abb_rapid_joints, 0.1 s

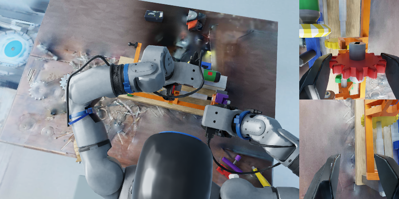R joints -76 -96 63 -47 64 29 29, 209 -74 140, 23 61 -76, 96 -4 26, 43. L joints -110 49 -72 -10 -39 72 -70, 267 26 172, 5 -30 -95, -100 3 -6, 60. Camera -1 41 859, 31 6 -95, 19 -98 0
T_ROB_R: MoveAbsJ [-75.9,-96.4,62.6,-47.4,63.9,28.8,29.1], vmax, fine, tool0;
T_ROB_R: g_MoveTo 43.0;
T_ROB_L: MoveAbsJ [-110.1,49.4,-71.9,-9.9,-39.2,72.2,-69.8], vmax, fine, tool0;
T_ROB_L: g_MoveTo 60.5;

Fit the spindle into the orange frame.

T_ROB_R: g_MoveTo 42.6;
T_ROB_L: MoveAbsJ [-109.0,48.9,-71.6,-10.1,-39.0,71.8,-68.7], vmax, fine, tool0;
T_ROB_L: g_MoveTo 46.4;
